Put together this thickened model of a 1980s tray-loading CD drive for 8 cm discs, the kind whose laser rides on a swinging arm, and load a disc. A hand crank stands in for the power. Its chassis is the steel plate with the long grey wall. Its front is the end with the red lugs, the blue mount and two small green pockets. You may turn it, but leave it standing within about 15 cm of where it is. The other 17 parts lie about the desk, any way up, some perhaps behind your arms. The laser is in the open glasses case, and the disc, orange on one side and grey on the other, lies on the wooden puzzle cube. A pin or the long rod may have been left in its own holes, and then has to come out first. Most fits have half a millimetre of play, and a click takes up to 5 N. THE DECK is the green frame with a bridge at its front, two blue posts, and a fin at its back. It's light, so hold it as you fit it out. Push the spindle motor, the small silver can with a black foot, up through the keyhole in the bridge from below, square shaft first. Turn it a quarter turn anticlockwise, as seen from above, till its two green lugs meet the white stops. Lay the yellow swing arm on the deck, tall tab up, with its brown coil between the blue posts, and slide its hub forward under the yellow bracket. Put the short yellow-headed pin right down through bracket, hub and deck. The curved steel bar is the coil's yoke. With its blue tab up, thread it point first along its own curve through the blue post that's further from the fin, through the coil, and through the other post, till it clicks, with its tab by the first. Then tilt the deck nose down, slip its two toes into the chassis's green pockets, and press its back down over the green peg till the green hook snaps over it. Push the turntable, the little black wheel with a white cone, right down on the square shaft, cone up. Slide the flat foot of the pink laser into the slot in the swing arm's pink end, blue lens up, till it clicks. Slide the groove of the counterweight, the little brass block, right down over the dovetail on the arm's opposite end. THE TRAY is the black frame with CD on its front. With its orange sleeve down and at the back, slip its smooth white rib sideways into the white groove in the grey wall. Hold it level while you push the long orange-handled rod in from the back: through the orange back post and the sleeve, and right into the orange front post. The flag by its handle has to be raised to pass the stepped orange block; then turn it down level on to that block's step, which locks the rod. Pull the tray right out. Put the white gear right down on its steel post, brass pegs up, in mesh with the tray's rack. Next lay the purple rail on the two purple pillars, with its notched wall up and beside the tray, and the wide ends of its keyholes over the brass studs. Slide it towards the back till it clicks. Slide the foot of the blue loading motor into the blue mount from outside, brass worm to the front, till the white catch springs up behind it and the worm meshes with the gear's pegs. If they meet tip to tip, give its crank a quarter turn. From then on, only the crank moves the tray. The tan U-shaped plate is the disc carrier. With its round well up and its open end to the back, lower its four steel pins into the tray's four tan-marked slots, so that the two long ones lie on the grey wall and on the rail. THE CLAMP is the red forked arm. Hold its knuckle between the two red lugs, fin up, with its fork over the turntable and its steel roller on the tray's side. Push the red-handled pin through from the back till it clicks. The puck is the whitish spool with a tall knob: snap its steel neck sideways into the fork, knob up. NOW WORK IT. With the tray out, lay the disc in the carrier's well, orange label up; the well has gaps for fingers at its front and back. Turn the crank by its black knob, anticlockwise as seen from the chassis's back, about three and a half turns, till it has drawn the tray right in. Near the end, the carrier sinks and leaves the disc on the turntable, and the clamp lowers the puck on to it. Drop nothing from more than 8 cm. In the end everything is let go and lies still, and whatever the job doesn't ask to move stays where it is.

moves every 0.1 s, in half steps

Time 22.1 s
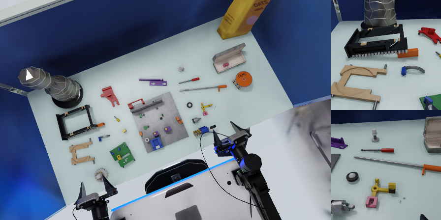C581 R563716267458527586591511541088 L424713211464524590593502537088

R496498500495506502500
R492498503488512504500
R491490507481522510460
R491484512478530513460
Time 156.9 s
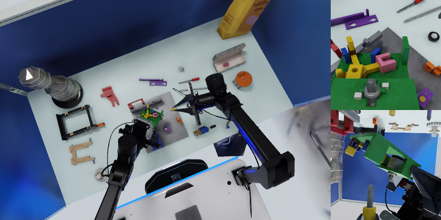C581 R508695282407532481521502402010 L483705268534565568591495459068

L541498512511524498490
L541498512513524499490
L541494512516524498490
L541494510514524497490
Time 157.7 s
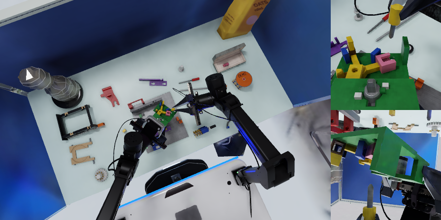C581 R508695282407532481521502402010 L495705271551555567579502438068

L529496503511518498490
L527494502511518498490
L529490503511518498490
L530494499511518498490
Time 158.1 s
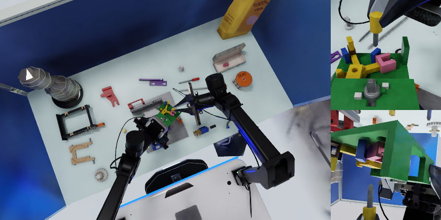C581 R508695282407532481521502402010 L498705272555552565574505433068

L524494499510514497490
L522490500510514497490
L522496500509514499490
L526496499509516499490
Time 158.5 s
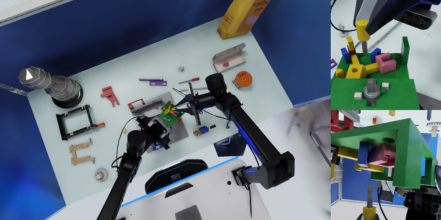C581 R508695282407532481521502402010 L501705272559549564570508429068

L526494499511516498490
L520492499508514497490
L513490499506510496490
L510494497503506497490
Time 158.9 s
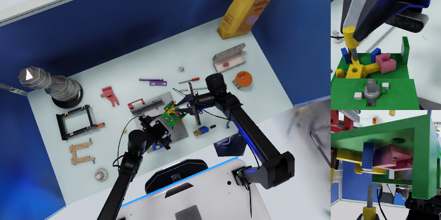C581 R508695282407532481521502402010 L503705272562547563567510426068

L509494499503506497490
L509494499503506499490
L507494498503506499490
L507496498
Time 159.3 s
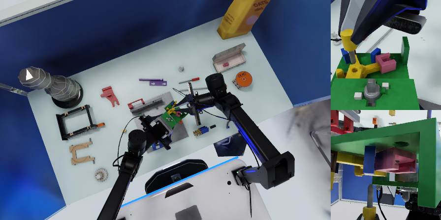C581 R508695282407532481521502402010 L503705272563546562566510425068

L504496500
L502496501
hold
hold
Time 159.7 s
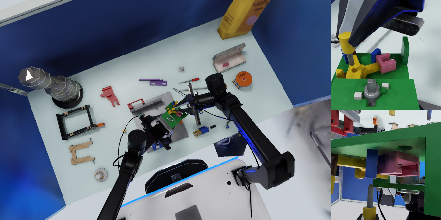C581 R508695282407532481521502402010 L504704272564546562565510425068

hold
R501500498501500498490 L498500499501500498490
R501500498502500494490 L496502499500500496490
R501500498502500490490 L495502496502500490490
R500502500503502486490 L491504495502498488490
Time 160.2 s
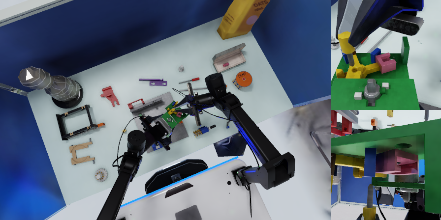C581 R508695282408535481521501402010 L504705271566543562565509424068

R502506501504502484490 L491502496503498486490
R502506501505502483490 L490498498504498484490
R501504503505500483490 L491496496505500483490
R502506501503500482490 L489498496505498483490
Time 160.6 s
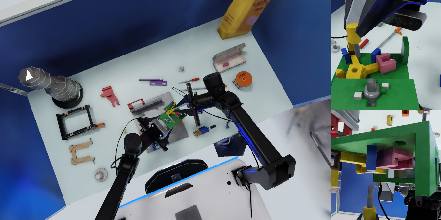C581 R508694281412543482521502402010 L502705271569535563566506425068

R502508501503502482490 L491500496504498484490
R502510501503502482490 L493502497501498486490
R502508501503502486490 L493502497501500487490
R502508501502500488490 L493502497502500490490
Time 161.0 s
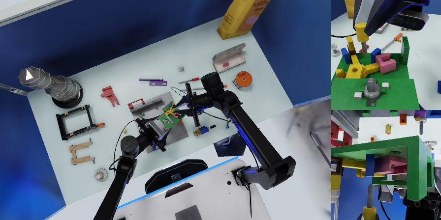C581 R508694281415550482521501402010 L501705270572528564566502425068

R503508503501500492490 L496502499500500494490
R503506503
R503508503 L498504499
R500508504 L498504499
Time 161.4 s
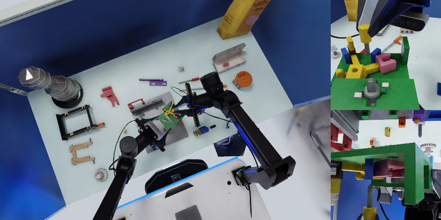C581 R508695281416552482521501402010 L500705270572526564566502425068

R501506503 L498504499
L498504499
hold
hold
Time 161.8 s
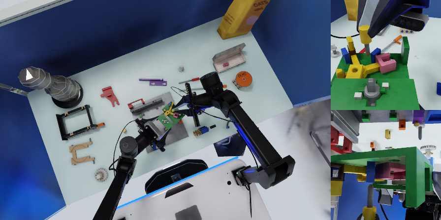C581 R508695281417553482521501402010 L500705270572527564566501425068

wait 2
R502506501
R502510501
R502516501
R502514501
R500514500
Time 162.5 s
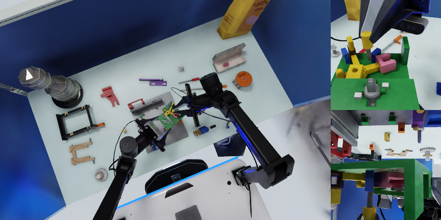C581 R508697281417553482522501402010 L500705270572527564566501425068

R497514501
R494512498
R493506495
R491504495
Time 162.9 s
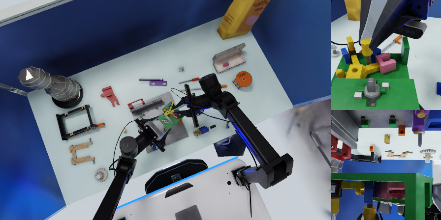C581 R507699281417553482522501402010 L500705270572527564566501425068

R492500493
R492500493
R492498493
R493498495
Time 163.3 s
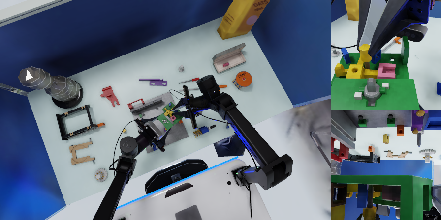C581 R506699279417553482522501402010 L500705270572527564566501425068

R496498499
hold
hold
hold
R497498497
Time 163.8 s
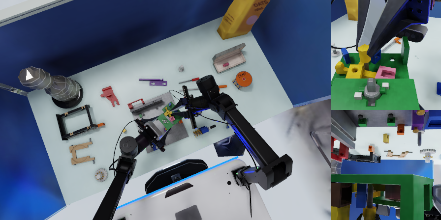C581 R506699279417553482521501402010 L500705270572527564566501425068

R496500494
R496500494
hold
hold
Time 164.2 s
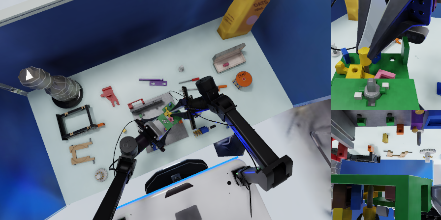C581 R505699279417553482521501402010 L500705270572527564566501425068

hold
R497486501499500502490
R494472504497500503490
R491474507
R487488506
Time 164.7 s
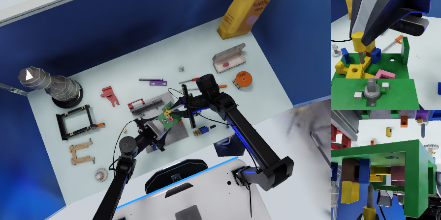C581 R504696280416552483521502402010 L500705270572527564567501425068

R486498503
R491500501
R496498500
hold
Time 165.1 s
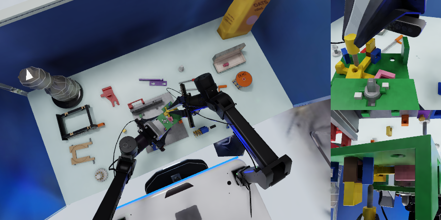C581 R503696280416552483521501402010 L500705270572527564567501425068

hold
R498506499
R498512499
R498512499
R498516499
R500518500
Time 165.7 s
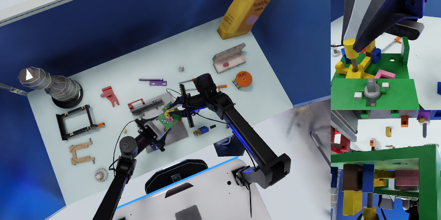C581 R502697280416551482522501402010 L500706270572527564566501425068

R500518500
R500518500
R501520503
R501518503
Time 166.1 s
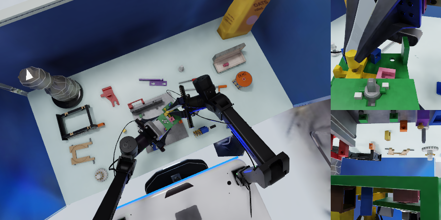C581 R502700280416552482522500402010 L500706270572527564566500425068

R501516503 L499494502503498499490
R503514503501502498490 L499488502504500500490
R503510503 L501486503
R504508501 L501488503
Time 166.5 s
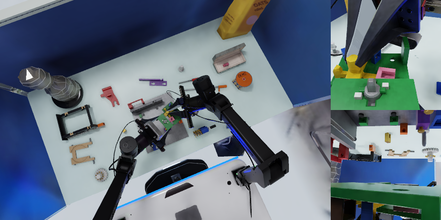C581 R502701280416551482522501402010 L500706270572527564566500425068

R504508501 L501488503
R503506503 L501488503
R503506503 L500486504507500498490
R503506503 L500486504507500498490
R503506503 L500486504507500498490
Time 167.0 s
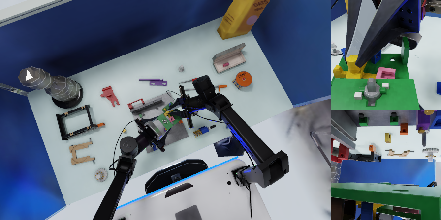C581 R502701280416551482522501402010 L500706270572527564566500425068

R504506501 L501486503
R504506501 L501488503
R502506501 L499490502
R502508501 L499492502
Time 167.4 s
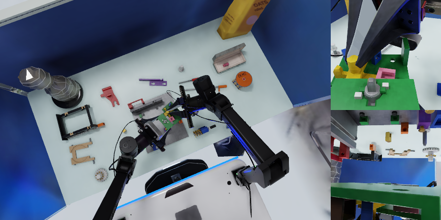C581 R502701280416551482521501402010 L500705270572526564566501425068

R502508501 L499492502
R502506501 L500492500
R502506501 L502494501
R502502501 L500500500500500500490
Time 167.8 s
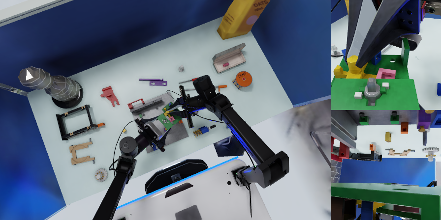C581 R503701280416551482521501402010 L500705270572526564566501425068

R500498500501500498490 L498506499497500501490
R500496500 L498508499
L500506500
L500506500
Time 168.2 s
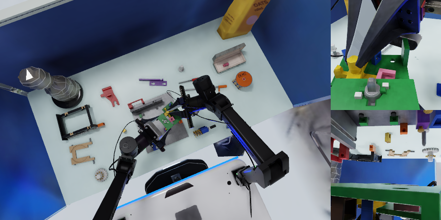C581 R503701280416552482521500402010 L500705270572526564566501425068

L498508499
L498506499
L498508499
L500508500
L500506500
L498506499
L498506499
L498506499
L500506500
L500506500
L498506499
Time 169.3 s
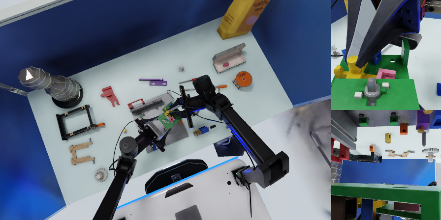C581 R503701280417552482521500402010 L500705270572526564566501425068

L498504499
L500504500
L501504498
L498504499
L498504499
L498504499
L500504500
hold
hold
L498504499
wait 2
R498500499499500502514
R498500499499500502508
R498498499499500502505
R498498495
